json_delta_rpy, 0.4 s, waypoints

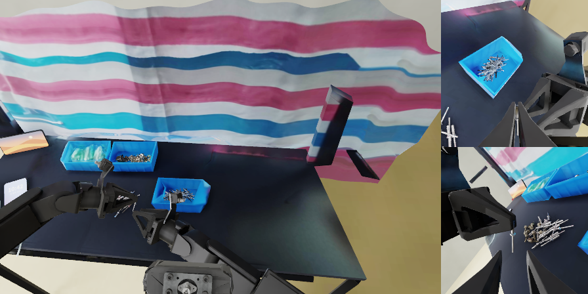R 375 188 96, 48 88 -8, 60 -39 -69, 27. L 404 208 124, 26 -84 -47, -76 -48 44, 3. Camera 4 -29 883, 62 1 -79, 5 -100 3

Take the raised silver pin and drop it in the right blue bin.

{"right": {"position": {"x": 7.2, "y": 19.9, "z": -2.5}, "rotation": {"roll": 0.1, "pitch": -0.5, "yaw": 0.3}, "grip": 0.28}, "left": {"position": {"x": 0.2, "y": 0.1, "z": 0.3}, "grip": 0.00}}
